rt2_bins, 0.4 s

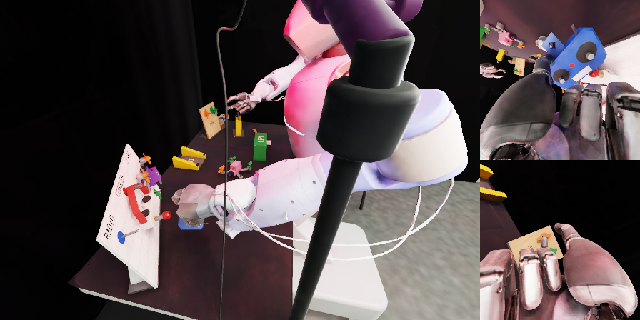R 469 -294 210, 80 60 -1, -20 27 94, 30, tips -52 -69 199, -48 -107 199, -28 -75 101, -8 -76 93, 11 -84 84. L 437 399 137, 33 -40 -86, 93 32 21, 72, tips -57 55 198, -58 142 197, -28 79 96, -7 80 91, 13 87 82. Camera 236 816 597, 12 -82 -55, -99 -15 0

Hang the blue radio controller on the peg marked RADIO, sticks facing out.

0 120 131 125 78 103 150 167 128 128 128 128 128 128 128 128 128 128 128 128 128 128 128 129 141 127 98 133 162 93 128 128 128 128 128 128 128 128 128 128 128 128 128 128 128
